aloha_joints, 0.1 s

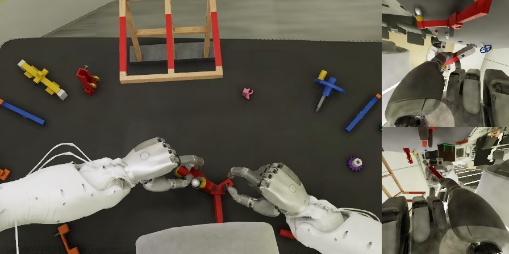R joints 54 -60 -9 104 -94 -60 24, 333 -53 150, 22 92 -32, -78 -3 -63, 23, tips -48 -75 196, -45 -104 196, -28 -73 100, -8 -77 94, 10 -85 84. L joints 93 -47 -44 101 -80 -50 23, 359 30 127, -1 -78 -62, 78 -40 49, 12, tips -45 83 190, -45 103 189, -28 77 99, -7 79 94, 11 85 83. Camera 170 35 1015, 32 1 -95, 2 -100 0
[1.616, -0.828, -0.771, 1.757, -1.397, -0.864, 0.399, 0.13, -0.045, 0.083, 0.190, -0.045, 0.103, 0.189, -0.028, 0.077, 0.099, -0.007, 0.079, 0.094, 0.011, 0.085, 0.083, 0.935, -1.044, -0.159, 1.822, -1.646, -1.039, 0.413, 0.24, -0.048, -0.075, 0.196, -0.045, -0.104, 0.196, -0.028, -0.073, 0.100, -0.008, -0.077, 0.094, 0.010, -0.085, 0.084]

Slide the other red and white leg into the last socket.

[1.485, -0.772, -0.682, 1.700, -1.268, -0.938, 0.428, 0.00, -0.045, 0.082, 0.190, -0.045, 0.103, 0.189, -0.028, 0.077, 0.099, -0.007, 0.079, 0.094, 0.011, 0.085, 0.083, 0.600, -1.026, 0.157, 1.850, -1.616, -1.040, 0.396, 0.27, -0.048, -0.075, 0.196, -0.044, -0.103, 0.195, -0.028, -0.073, 0.099, -0.008, -0.077, 0.094, 0.010, -0.085, 0.084]
